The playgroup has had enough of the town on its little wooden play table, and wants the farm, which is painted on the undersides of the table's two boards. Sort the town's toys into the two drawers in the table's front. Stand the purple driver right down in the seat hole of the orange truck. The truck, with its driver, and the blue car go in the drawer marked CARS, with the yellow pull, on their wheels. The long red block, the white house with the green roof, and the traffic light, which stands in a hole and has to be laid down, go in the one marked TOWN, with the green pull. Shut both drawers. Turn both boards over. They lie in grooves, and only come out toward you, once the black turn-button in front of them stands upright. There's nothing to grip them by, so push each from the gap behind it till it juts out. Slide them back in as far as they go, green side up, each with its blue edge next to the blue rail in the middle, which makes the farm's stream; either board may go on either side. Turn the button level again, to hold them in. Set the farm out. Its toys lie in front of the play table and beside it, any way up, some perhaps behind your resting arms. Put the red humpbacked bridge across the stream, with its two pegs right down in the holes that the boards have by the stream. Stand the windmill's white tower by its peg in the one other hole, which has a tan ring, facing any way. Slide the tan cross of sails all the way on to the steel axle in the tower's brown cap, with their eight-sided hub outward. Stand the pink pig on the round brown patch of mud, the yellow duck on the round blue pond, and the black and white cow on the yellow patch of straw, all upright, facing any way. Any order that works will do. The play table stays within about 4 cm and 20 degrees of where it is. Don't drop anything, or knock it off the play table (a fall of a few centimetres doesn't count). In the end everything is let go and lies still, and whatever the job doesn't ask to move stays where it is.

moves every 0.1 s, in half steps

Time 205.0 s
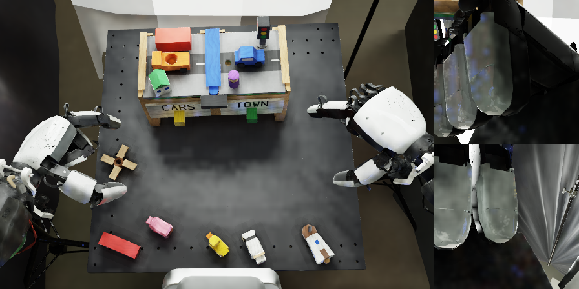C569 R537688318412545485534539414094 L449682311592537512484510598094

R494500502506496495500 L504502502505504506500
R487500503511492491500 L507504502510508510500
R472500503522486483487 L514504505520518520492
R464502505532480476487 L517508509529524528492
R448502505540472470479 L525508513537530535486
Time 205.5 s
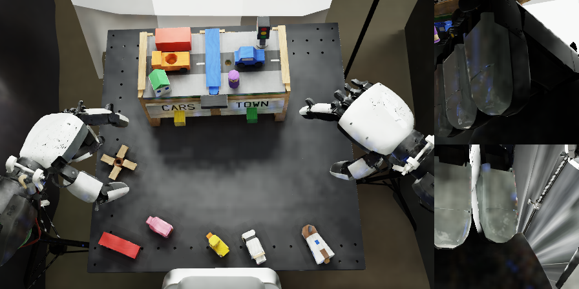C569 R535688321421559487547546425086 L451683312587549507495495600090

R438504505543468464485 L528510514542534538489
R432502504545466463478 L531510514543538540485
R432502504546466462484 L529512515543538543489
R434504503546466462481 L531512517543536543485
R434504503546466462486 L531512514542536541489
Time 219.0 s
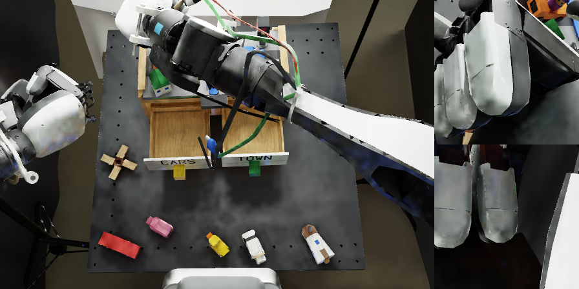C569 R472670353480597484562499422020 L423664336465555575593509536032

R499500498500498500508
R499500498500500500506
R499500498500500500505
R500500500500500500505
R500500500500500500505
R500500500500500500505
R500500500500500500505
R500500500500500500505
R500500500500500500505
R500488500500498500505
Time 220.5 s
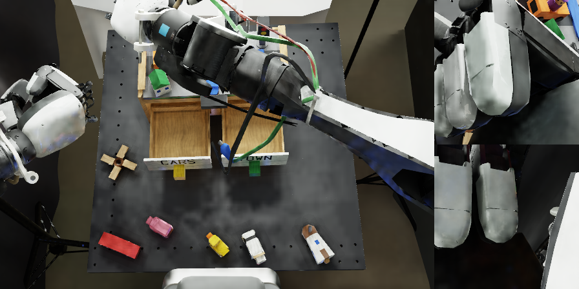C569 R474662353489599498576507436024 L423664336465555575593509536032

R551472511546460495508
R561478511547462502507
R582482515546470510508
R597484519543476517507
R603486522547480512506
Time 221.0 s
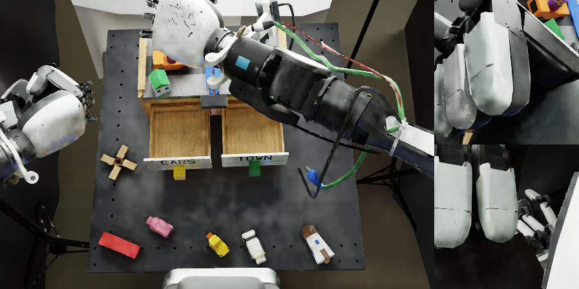C569 R487656357480592535590531470028 L423664336465555575593509536032

R601488521548480506505
R585494516550478492505
R572494515557478476505
R563500513558478471500
R554506511555478470500
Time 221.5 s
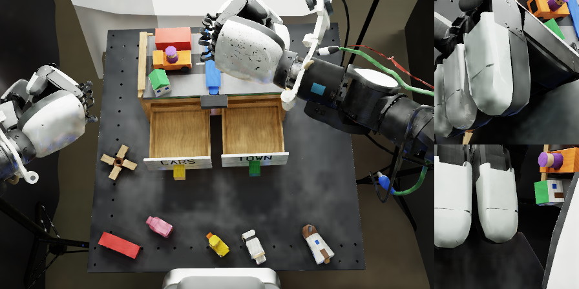C569 R502653359480569570597523505029 L423664336465555575593509536032

R549516511547482476500
R544524512539488482500
R532526508524492489500
R519526505514496495500
R506514501509498498500
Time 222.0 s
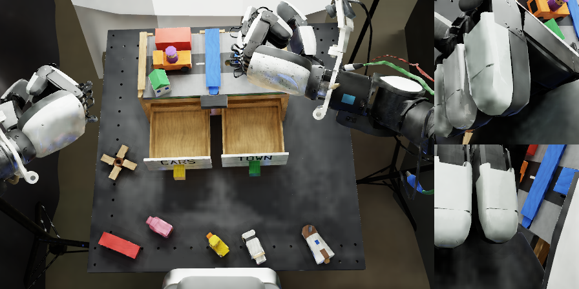C569 R511658362482550585598507517029 L423664336465555575593509536032

R496508498
R496502498
hold
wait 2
R500508500
R500516500
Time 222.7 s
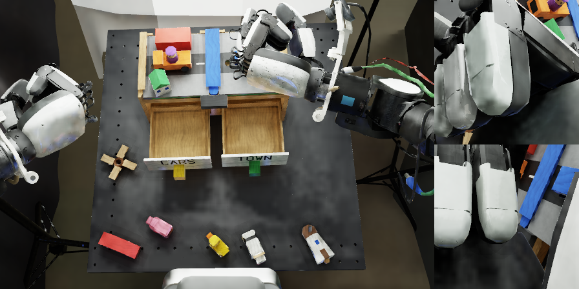C569 R511659361481549585598508517029 L423664336465555575593509536032

R498530501
R497540500
R496536498
R496530498
R496514498498498501469
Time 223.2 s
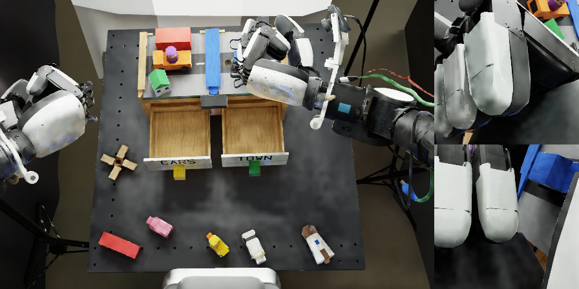C569 R511666361481549585598508518025 L423664336465555575593509536032

R497506500498500501469
R497500500500500500481
R498500501500500500484
R497500500500500500485
R497500500500500500485
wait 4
R499488498
R500476497497500500490
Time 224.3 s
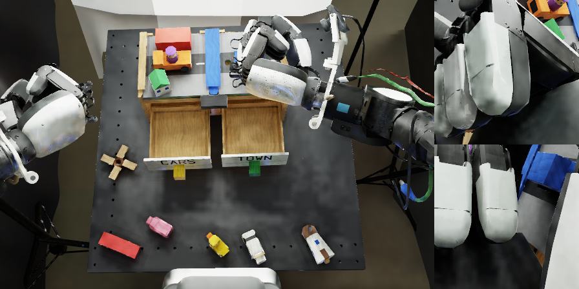C569 R510666362482551584598508517019 L423664336465555575593509536032

R502452493492500499490
R502434486489498499490
R506436475480498497490
R517450469470500493490
R524478459460502493490
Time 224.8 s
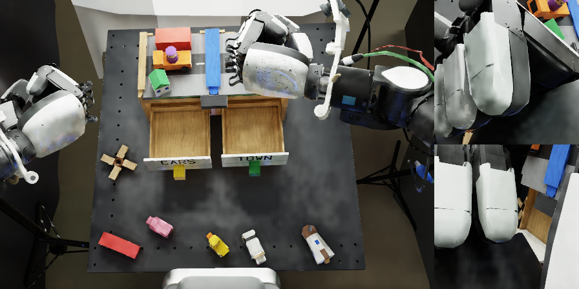C569 R509657355480571568598511517019 L423664336465555575593509536032

R524498452454504495490
R522526443445504497490
R518542438442502497490
R517562437440502498490
R514576436438500497490
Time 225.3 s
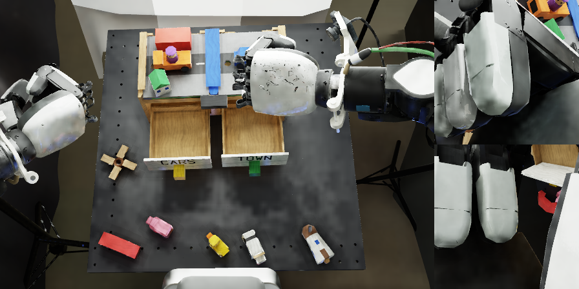C569 R512668339483596521598516507019 L423664336465555575593509536032

R513588445443500498490
R513592455452502499490
R508580468466502498490
R503566478479500499490
R500542490490500500490
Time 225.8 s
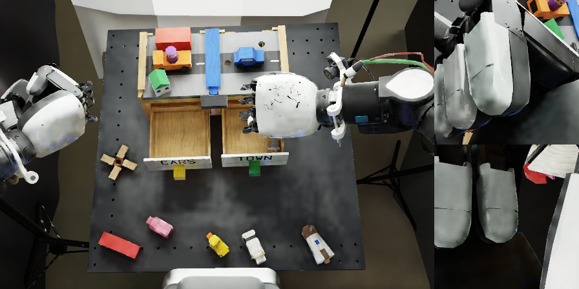C569 R514686331484598491599517500019 L423664336465555575593509536032

R499526496
R502512499497500500517
R503504500497500500517
R503500500500500500514
R501500502500500500509
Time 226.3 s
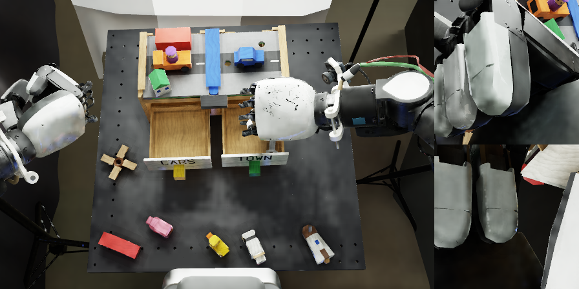C569 R514689330484598489599517500024 L423664336465555575593509536032

R503500500500500500507
R503500500500500500505
R503500500500500500505
R501500502500500500505
R501500502500500500505
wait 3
R500488500
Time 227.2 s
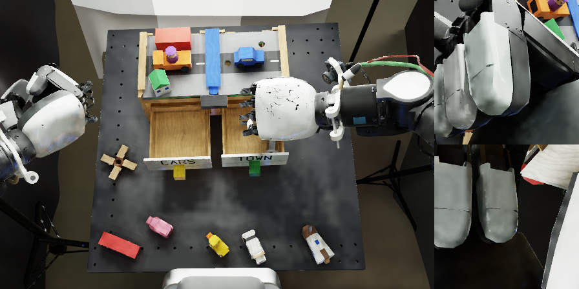C569 R515689330484598488599516500026 L423664336465555575593509536032

R500474500
R498454504502506503500
R496442508502512506500
R495440516497528510505
R495442524497540512505
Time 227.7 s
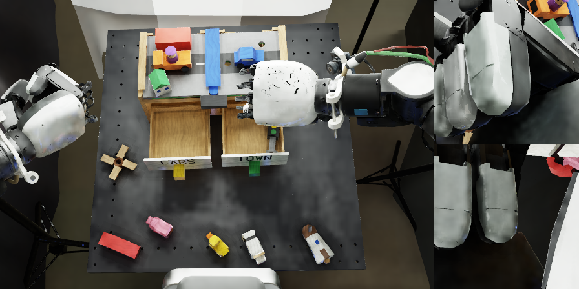C569 R513678332478597488597521487027 L423664336465555575593509536032

R492454532498552514506
R488466534497560515506
R484474535496564511507
R481476535496564505506
R478474537496562501507
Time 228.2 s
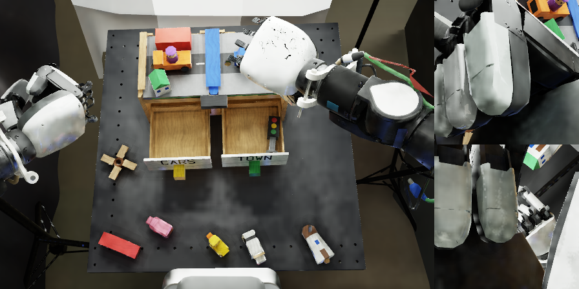C569 R512670343467594503575528440029 L423664336465555575593509536032

R468474534493560500506
R464478525478562507506
R465476530478560504506
R465476530474558502506
R470478530471558502505
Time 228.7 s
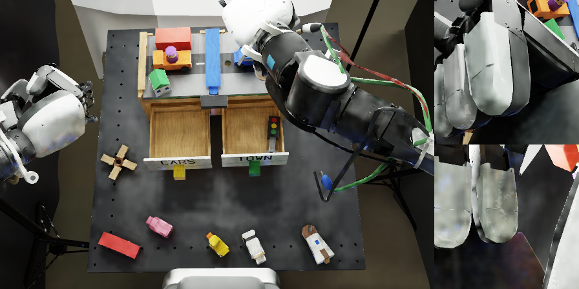C569 R508665350466594503532515406031 L423664336465555575593509536032

R470480523473550501505
R472482519477540500505
R477488513484526499500
R483492508489518499500
R490496503494510499500
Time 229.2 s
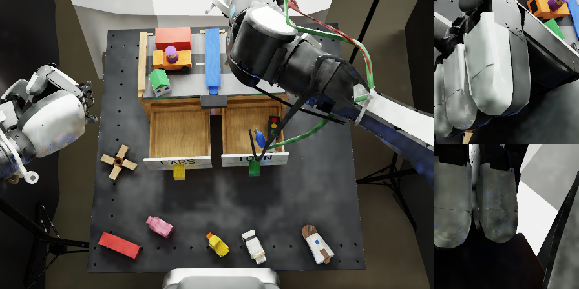C569 R505663354466594498505500400032 L423664336465555575593509536032

R494498499
hold
hold
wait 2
R500506500
R498512501
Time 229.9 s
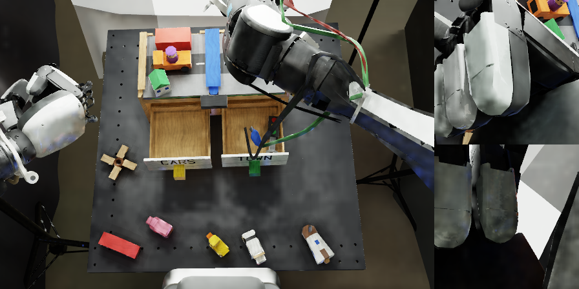C569 R504663354466594498504499400032 L423664336465555575593509536032

R500528500
R499542498
R500548497
R502548499
R503536500
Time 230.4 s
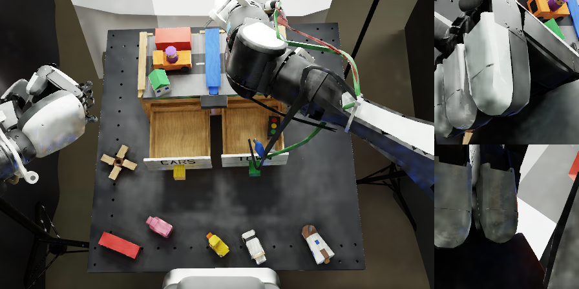C569 R504672353466594498503499400032 L423664336465555575593509536032

R503526500
R503512500502498499466
R501504502502498499466
R501502502500500500480
R500502500500500500483
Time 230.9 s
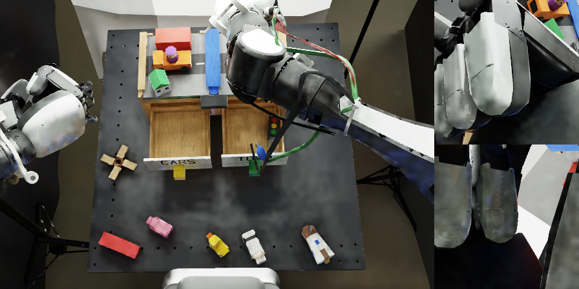C569 R504674354466594498504500400021 L423664336465555575593509536032

R500502500500500500483
R502502499500500500483
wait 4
R500490500
R499478498500498500490
R495466494506490501490
R489458489511482504490
R486462478518468507490
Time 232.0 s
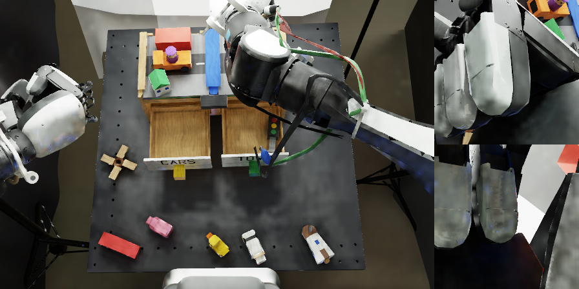C569 R502670352466594499510503401021 L423664336465555575593509536032

R484466472523458510490
R482476463527448512490
R484484459530444513490
R486496455526442511490
R486500455522442509490
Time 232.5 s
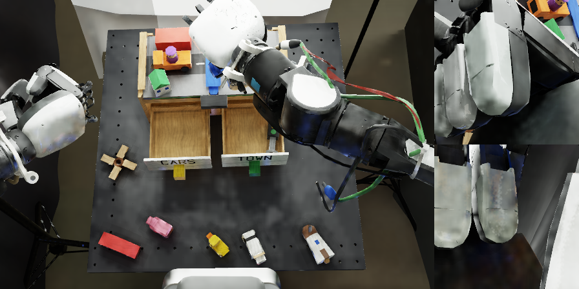C569 R494664343455589502554529421021 L423664336465555575593509536032

R482508453513440507490
R481514452507438502490
R476520453499438496490
R472522453493438490490
R478528461499434473490
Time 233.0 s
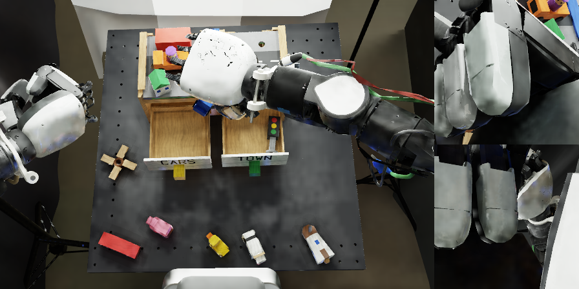C569 R488669330461589478587528459021 L423664336465555575593509536032

R470526465498436468490
R462532464497444470490
R460542465497450470490
R468556472498464474490
R474564479497474480490
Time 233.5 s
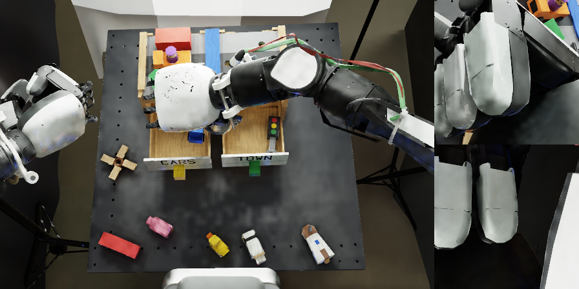C569 R482679323495594467600504496021 L423664336465555575593509536032

R485562487496484488490
R490554493498492494490
R492536496
R496520498
R496508501500500500517
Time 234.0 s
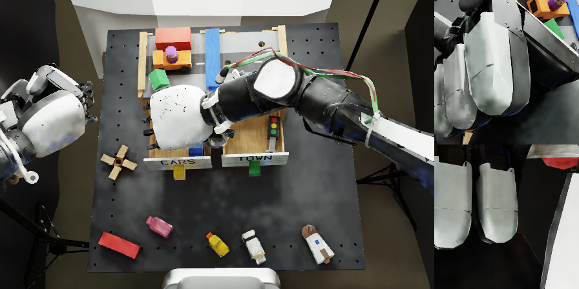C569 R481689321502594465600499503021 L423664336465555575593509536032

R497500502500500500517
R497498502501500502514
R497498502501500502509
R498498501500500500507
R498498501500502500505
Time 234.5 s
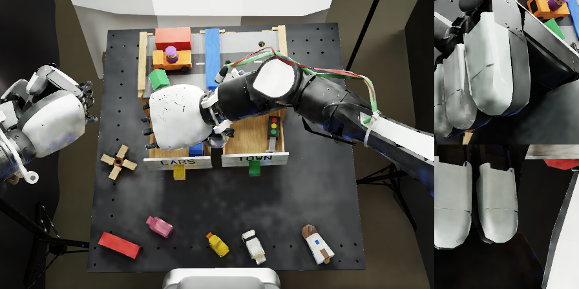C569 R481689321501594465600499502027 L423664336465555575593509536032

R498498501500500500505
R498498501501500502505
R497500500500500500505
hold
hold
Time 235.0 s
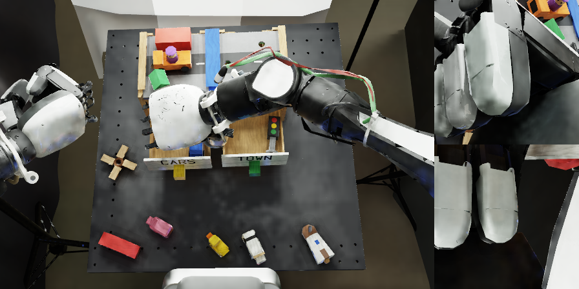C569 R481689321501594465600499502028 L423664336465555575593509536032

hold
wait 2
R501486502 L508500501499498496500
R501472502 L514500502500494493500
R513452500502502503500 L532500503497486487500
R526442501502506503500 L552500503494482482500
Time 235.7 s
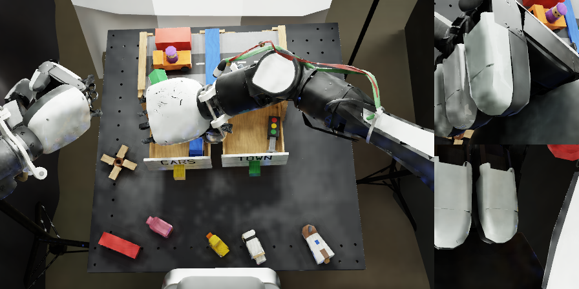C569 R481683321500594465600500501028 L425664337462558572590505544032

R556438500504512505500 L581500504490482480505
R581440504506516505500 L598500506487484480505
R610452502506524508500 L612500505479490486506
R628462503507530510500 L620500506473494491506
R641468500507534510500 L622498508464506495506
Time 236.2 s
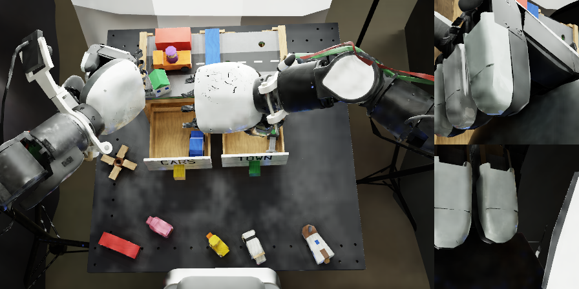C569 R500671321490595470599507486028 L446663339461573556584503554034

R646470499506534508500 L622498508456514496505
R643470499507534510500 L602498508455512494505
R642470497507534510500 L583494512462512496500
R640470496506534511500 L557494509472510496500
R640470496506534511500 L539496508483508498500
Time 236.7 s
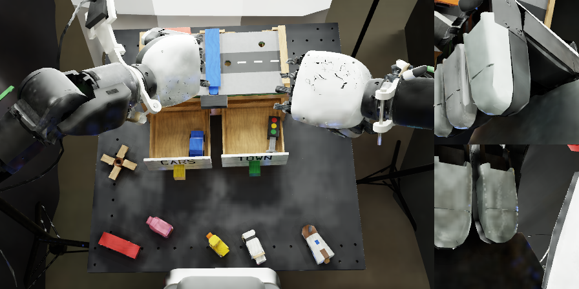C569 R531663321476595480592516463028 L466663340469589534589514543034

R626474494504530509500 L516498505492504499500
R609478495503526508500 L505500504
R579486495502518506500
R555490496502512503500
R528496497501506502500
